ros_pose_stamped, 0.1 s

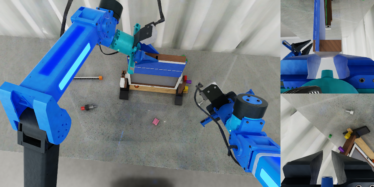R 369 -254 184, 77 -1 -64, -43 73 -52, 18. L 465 -36 267, -5 -86 -51, 100 -8 3, 24. Camera 138 -2 750, 38 2 -92, 4 -100 0
right_pose: {position: {x: 0.3687, y: -0.2536, z: 0.1843}, orientation: {x: -0.330, y: 0.844, z: -0.157, w: 0.393}}
right_gripper: {position: 0.0181}
left_pose: {position: {x: 0.4653, y: -0.0359, z: 0.2666}, orientation: {x: 0.643, y: 0.583, z: -0.354, w: 0.349}}
left_gripper: {position: 0.0240}

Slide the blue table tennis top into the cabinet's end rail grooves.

right_pose: {position: {x: 0.3686, y: -0.2537, z: 0.1844}, orientation: {x: -0.331, y: 0.844, z: -0.157, w: 0.393}}
right_gripper: {position: 0.0182}
left_pose: {position: {x: 0.4663, y: -0.0360, z: 0.2633}, orientation: {x: 0.643, y: 0.583, z: -0.354, w: 0.349}}
left_gripper: {position: 0.0133}
